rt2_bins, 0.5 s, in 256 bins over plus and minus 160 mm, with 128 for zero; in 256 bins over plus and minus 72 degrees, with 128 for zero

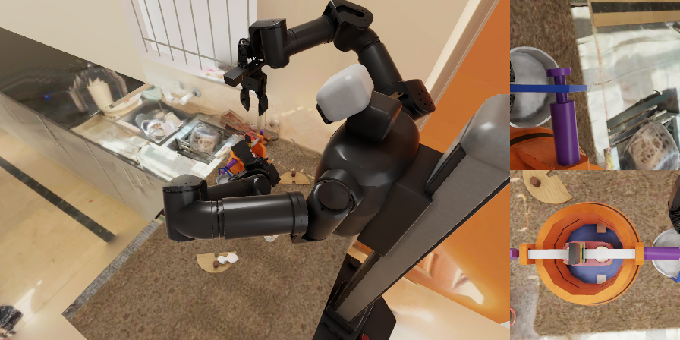R 465 -81 367, 0 -2 -100, 100 6 0, 55. L 412 116 179, 72 -5 -69, -7 -100 0, 9. Camera -93 565 987, 43 -50 -75, -76 -65 0

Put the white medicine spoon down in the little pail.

0 128 128 128 128 128 128 102 128 128 129 128 128 128 173
